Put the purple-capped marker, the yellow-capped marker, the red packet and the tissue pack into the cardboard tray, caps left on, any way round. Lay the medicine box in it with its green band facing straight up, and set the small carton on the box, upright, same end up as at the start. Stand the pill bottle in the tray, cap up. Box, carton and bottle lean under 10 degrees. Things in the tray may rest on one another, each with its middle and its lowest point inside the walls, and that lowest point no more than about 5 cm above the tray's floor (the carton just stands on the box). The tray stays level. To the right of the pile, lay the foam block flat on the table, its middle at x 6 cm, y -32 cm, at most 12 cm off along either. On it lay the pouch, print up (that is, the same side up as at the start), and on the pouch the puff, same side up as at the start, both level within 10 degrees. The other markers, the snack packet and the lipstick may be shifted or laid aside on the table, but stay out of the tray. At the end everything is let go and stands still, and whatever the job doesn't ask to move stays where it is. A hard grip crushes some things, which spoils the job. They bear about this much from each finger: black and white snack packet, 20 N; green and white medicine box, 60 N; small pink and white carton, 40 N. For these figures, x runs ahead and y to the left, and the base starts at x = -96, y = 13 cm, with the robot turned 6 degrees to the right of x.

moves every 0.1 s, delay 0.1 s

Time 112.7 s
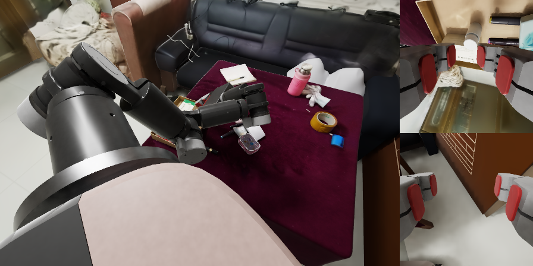C552 R672686212564566539552499415106e557625136 L495671417454572552445523419048e491606336 E558552

hold
hold
hold
hold
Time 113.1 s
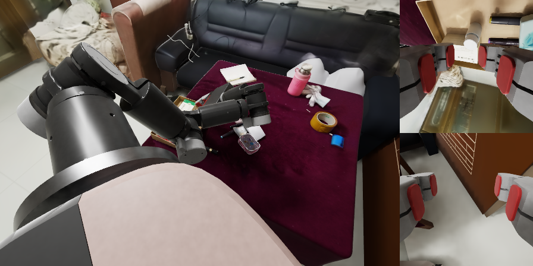C552 R672686212564566539552499415106e557625136 L495671417454572552445523419045e491606336 E558552

hold
hold
hold
hold
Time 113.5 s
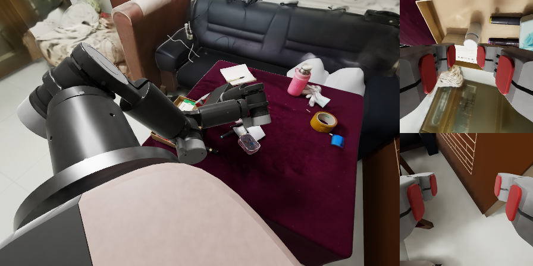C552 R672686212564566539552499415106e557625136 L495671417454572552445523419048e491606336 E558552

hold
hold
hold
hold
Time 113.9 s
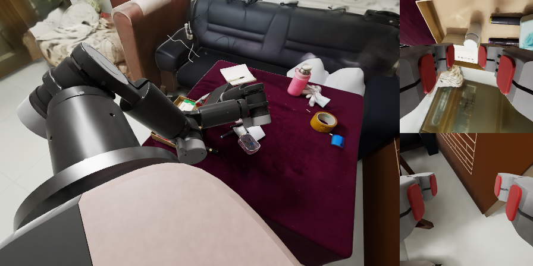C552 R672686212564566539552499415106e557625136 L495671417454572552445523419045e491606336 E558552

hold
hold
hold
hold
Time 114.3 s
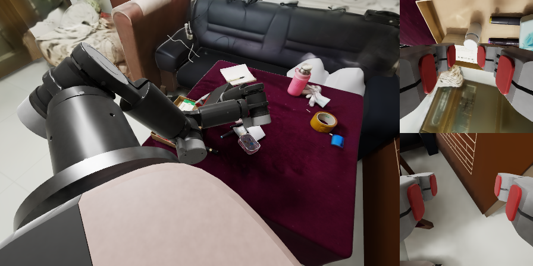C552 R672686212564566539552499415106e557625136 L495671417454572552445523419048e491606336 E558552

hold
hold
L501500500500500500505
hold
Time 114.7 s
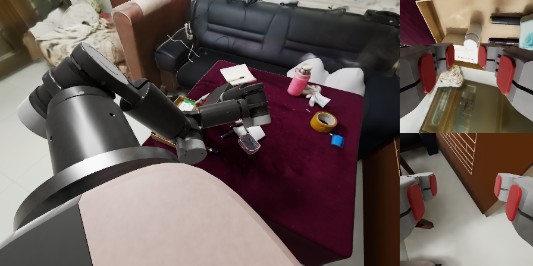C552 R672686212564566539552499415106e557625136 L495671417454572552445523419045e491606336 E558552

hold
hold
hold
hold
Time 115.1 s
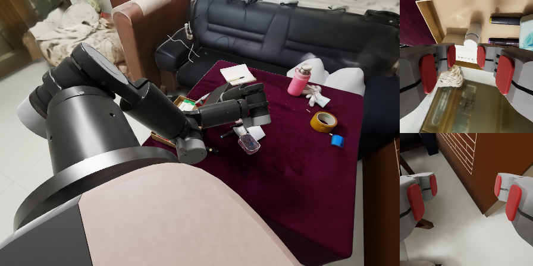C552 R672686212564566539552499415106e557625136 L495671417454572552445523419048e491606336 E558552

hold
hold
L500500500500500500505
hold
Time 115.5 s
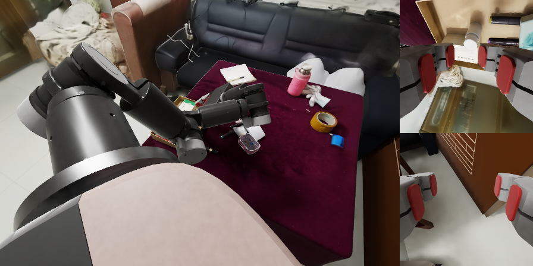C552 R672686212564566539552499415106e557625136 L495671417454572552445523419045e491606336 E558552

hold
B505499500
B510498500
B514498500
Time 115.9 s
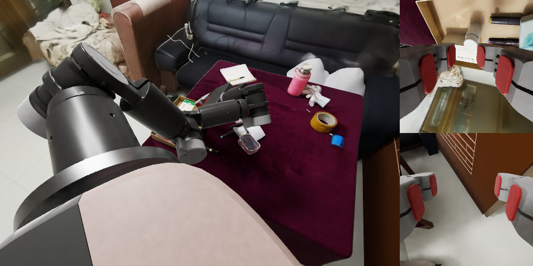C552 R673686212564566539552499415106e558625137 L496671417454572552445523419048e492606336 E558552

B518497500
B519497500
B519497500
B519497500
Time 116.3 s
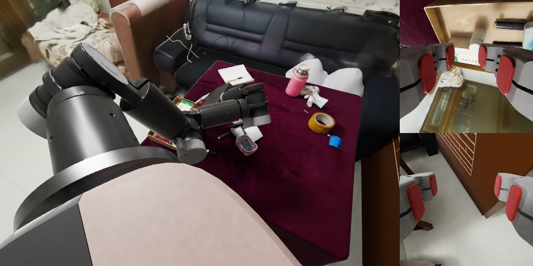C552 R674684218564566539552499415106e558623143 L498668424454572552445523420044e493604343 E558552

B519497500
B519497500
B519496500
B519496500
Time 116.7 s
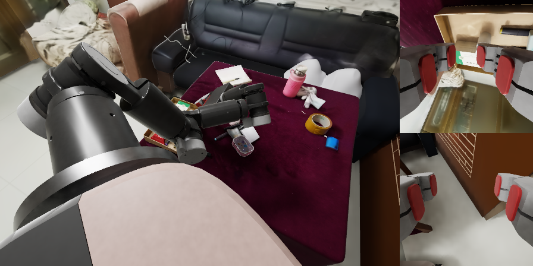C552 R670678215564566538551499414106e554617140 L495663421455572552445523420048e490599340 E558552

B518496500
B518497500
L500500499500500500506 B518497500
B519497500
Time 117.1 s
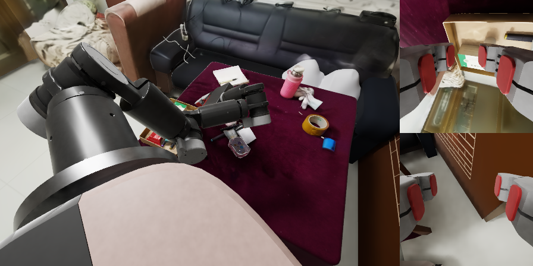C552 R670684215564566539553499415106e555624139 L492669420454572552446523419045e488605339 E558552

B519497500
B519497500
B519497500
B519497500
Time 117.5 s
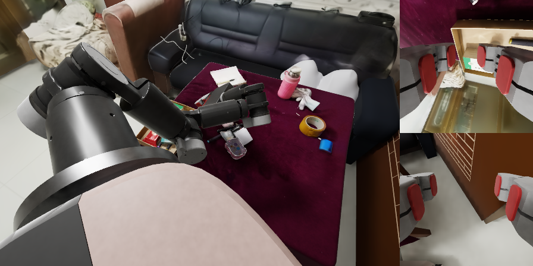C552 R672684218564566539553499415106e557623141 L493668422454572551446523419047e490604341 E558552

B519497500
B519497500
B519497500
B519497500
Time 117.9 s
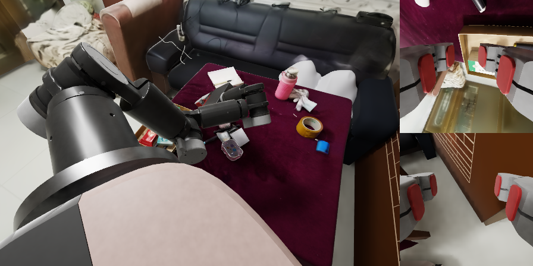C552 R668683216564566539552499415106e553622141 L491668421454572552445523420047e487603340 E558552

B519497500
L500500500500500500505 B519497500
B518497501
B518497501
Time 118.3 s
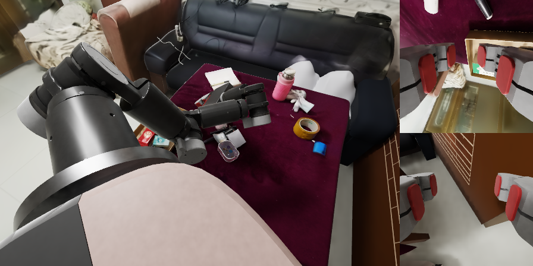C552 R669684216564566539552499415106e554623140 L492669421454572552445523420046e488604340 E558552

B514497500
B509498500
B505499500
hold
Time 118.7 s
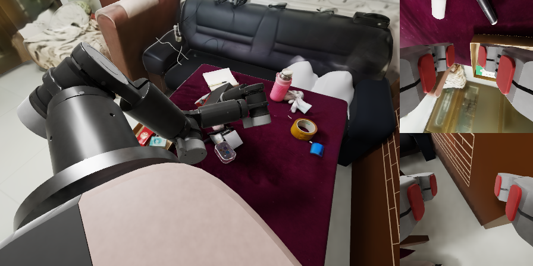C552 R668682213564566539552499415106e553622137 L491667418454572552445523420047e487603337 E558552

hold
L501500500501499499505e501499500
L503502500501496496500e502498500
L506504500502492492500e503497501
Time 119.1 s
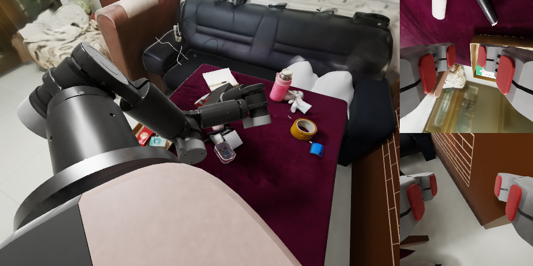C552 R668682213564566539552499415106e553622137 L491668417454573551447524418044e487603337 E558552

L509504499504488488505e504496500
L512505498504484484500e505495499
L516506498504481481500e506494500
L518506499505478480500e506493500
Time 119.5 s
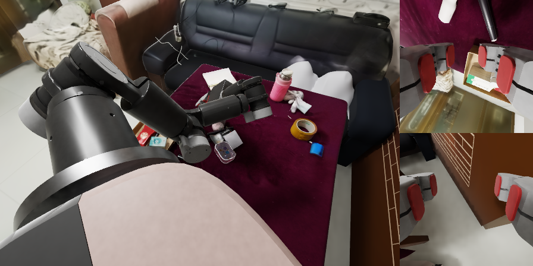C552 R668682213564566539552499415106e553622137 L496670417460580546475538411047e489601337 E558552

L520506498505475478500e507493499
L523505497504474477500e507493498
L524504497504472477500e507493498
L525503498503471476500e507492497
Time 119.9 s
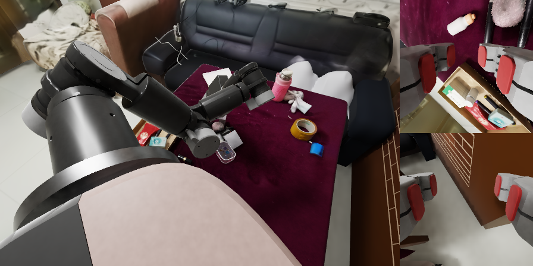C552 R668682213564566539552499415106e553622137 L505673416472588538526545415044e492598336 E558552

L525502498502471477500e507492497
L525501497501470478500e507491497
L525500498500471479500e507492497
L524499498500472480500e506492497
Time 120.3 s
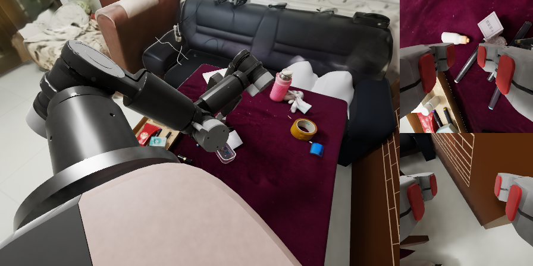C552 R668682213564566539552499415106e553622137 L516674415488594532573530438048e495594335 E558552

L523498498499473482500e506493496
L520498498498476484500e506493498
L517497499498480487500e505494497
L514498498498484489500e504495497
